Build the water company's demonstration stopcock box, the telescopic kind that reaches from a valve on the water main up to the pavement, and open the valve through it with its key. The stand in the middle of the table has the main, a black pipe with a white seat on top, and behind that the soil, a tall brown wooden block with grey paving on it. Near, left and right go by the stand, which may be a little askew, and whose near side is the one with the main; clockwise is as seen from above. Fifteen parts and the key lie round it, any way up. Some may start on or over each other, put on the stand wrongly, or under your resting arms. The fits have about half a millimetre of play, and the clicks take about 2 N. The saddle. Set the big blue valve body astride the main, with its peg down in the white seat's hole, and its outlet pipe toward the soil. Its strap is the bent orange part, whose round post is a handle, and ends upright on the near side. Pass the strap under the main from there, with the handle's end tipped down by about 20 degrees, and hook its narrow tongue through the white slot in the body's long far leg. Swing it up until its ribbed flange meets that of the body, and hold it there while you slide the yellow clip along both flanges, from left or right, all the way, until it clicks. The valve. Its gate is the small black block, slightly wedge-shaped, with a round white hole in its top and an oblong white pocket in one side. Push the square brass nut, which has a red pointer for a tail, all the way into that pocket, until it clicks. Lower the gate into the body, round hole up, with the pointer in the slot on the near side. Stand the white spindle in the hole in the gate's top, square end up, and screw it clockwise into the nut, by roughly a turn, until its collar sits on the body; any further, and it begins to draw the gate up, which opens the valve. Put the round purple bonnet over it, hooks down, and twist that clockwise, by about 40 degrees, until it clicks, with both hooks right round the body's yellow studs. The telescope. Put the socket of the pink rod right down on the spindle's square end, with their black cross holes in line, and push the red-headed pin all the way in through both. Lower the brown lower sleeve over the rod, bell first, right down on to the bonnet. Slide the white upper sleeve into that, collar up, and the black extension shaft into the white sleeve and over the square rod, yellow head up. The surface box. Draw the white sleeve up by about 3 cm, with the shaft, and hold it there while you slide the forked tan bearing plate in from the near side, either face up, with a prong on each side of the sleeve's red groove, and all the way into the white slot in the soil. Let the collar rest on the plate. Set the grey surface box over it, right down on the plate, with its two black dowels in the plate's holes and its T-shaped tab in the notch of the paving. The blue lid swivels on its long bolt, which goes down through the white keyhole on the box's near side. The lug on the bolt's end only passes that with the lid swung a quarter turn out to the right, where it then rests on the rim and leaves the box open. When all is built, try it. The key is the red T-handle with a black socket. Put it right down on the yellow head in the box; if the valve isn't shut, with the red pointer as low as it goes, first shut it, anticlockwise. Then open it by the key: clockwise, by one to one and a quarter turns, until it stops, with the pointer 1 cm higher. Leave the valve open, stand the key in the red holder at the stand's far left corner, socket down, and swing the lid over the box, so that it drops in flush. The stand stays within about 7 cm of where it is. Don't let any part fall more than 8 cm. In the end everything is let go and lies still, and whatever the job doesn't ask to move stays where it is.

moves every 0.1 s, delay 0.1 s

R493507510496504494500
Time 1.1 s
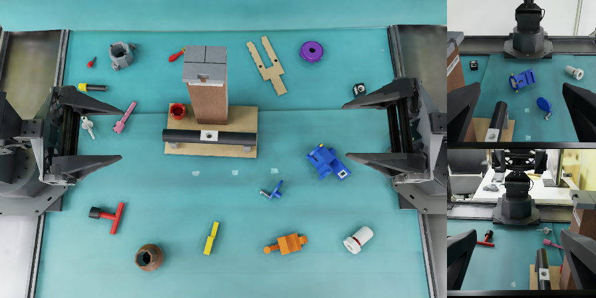C575 R541618288400495500500496600068 L458624290600501501501500400067

R486514520493507487500
R479524529487511478500 L490500500
R475530533483512473500 L479500500
R478537531481513470500 L478495498500501506500
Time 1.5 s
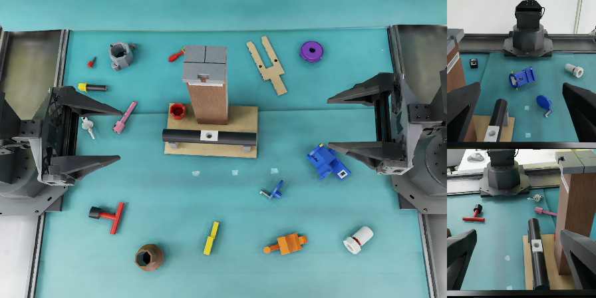C575 R537627296402517509511507599068 L456625290600502501501500400067

R483540529480514469500 L483491497500502512500
R490542524480515469500 L490487496500502515492
R495542519481515469500 L494484497500502515492
R501541513485515468500 L497486498501501509500
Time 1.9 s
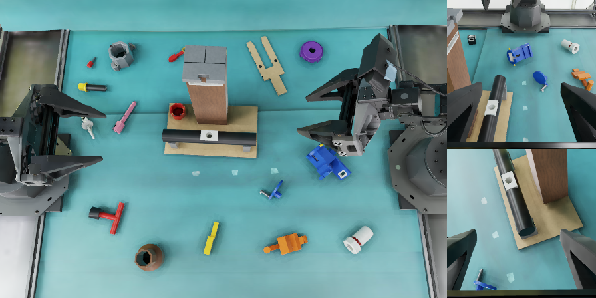C575 R532645305421559516536524590068 L450624289598518500500500400062

R506541510486516468500 L499489499
R511539504489516467500 L500491500
R514538498491515466500 L501492500
R517535490496513464500 L501491500
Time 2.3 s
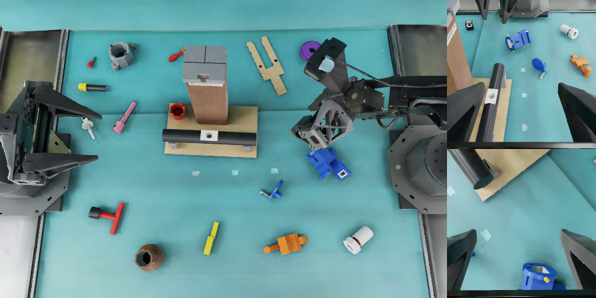C575 R536663308457589515565518574068 L449623288597524499499500400060

R519533484499512463500 L501491500
R520528478504509464500 L501494500
R521524475508506465500 L501497500
R514518481507501477500
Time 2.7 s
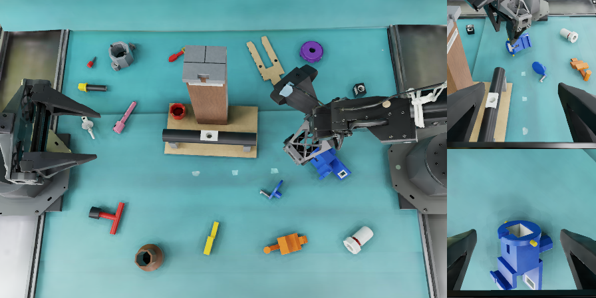C575 R545678302507598517578484561068 L450621288597523499499500400060

R507514489505498488500
R500505498503499497500
R497498499
R497494499
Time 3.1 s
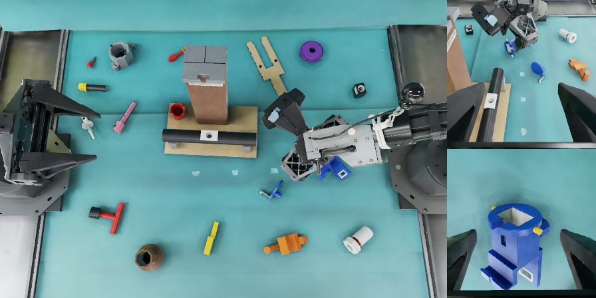C575 R549684298524595521574468559068 L450621288597523499499500400060

R496493499
R496493499501498502500
R496492500501498502500
R496493500
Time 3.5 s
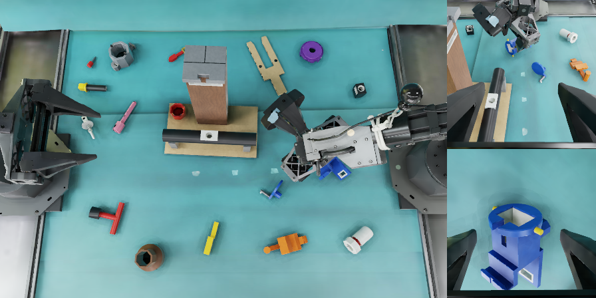C575 R548684298524595522573467560068 L450621288597523499499500400060

R497494500
R497495500
R499498500
hold
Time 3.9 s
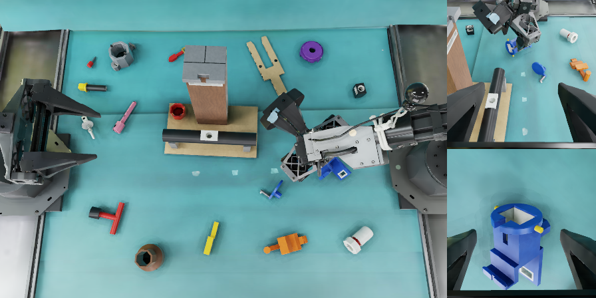C575 R548683298523595522573468560068 L450621288597523499499500400060

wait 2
R503508503500501500500
R507515505500502499500
R509519506
R510521506500502498500
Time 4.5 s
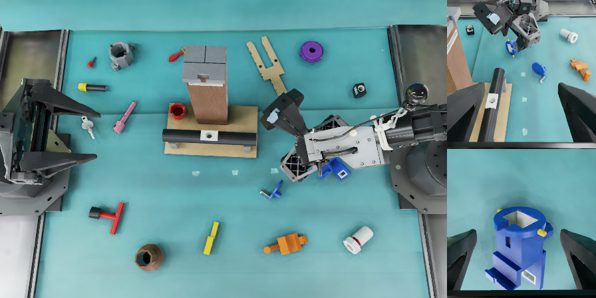C575 R547684298521595522573469561068 L450621288597523499499500400060

R510519506501502498500
R509517505501502498500
R509515504500502497500
R509513504500502497500
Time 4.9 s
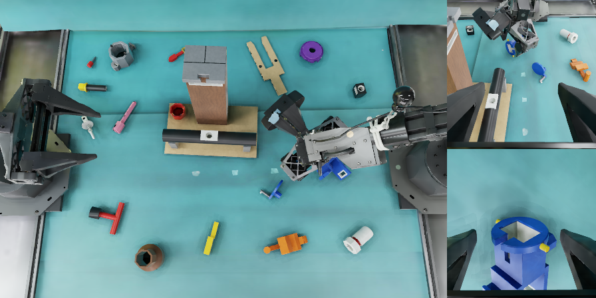C575 R548689299521595523574470560068 L450621288597523499499500400060

R506509502
R504506500500501498500
R504505500
R504505500
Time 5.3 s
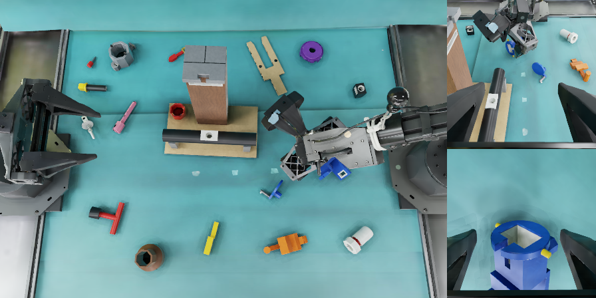C575 R548690300521595523574469560068 L450621288597523499499500400060

R504505500
R504505501
R505505501
R504505501
R504504500
R504503500
R503502500
R502501500
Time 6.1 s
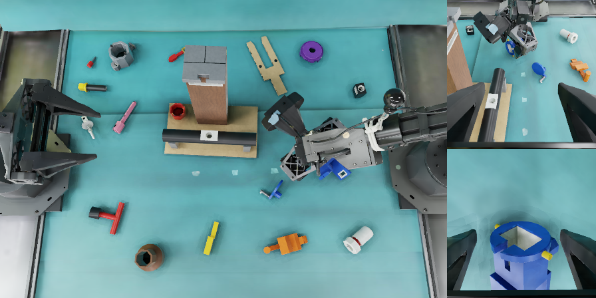C575 R549691300522595523574469559068 L450621288597523499499500400060

R502501500
hold
hold
hold
R500500500500499500460
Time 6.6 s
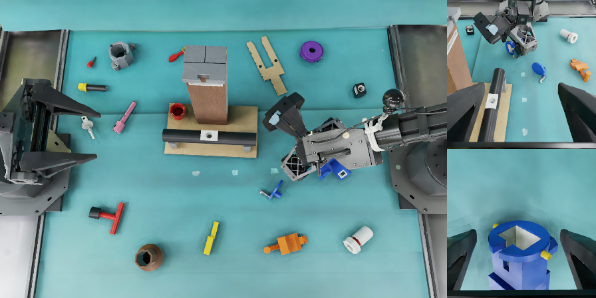C575 R549691300523595522574468559068 L450621288597523499499500400060

R500500500500500500460
R500500501500500500460
R499499501500500500460
R499499501500500500460
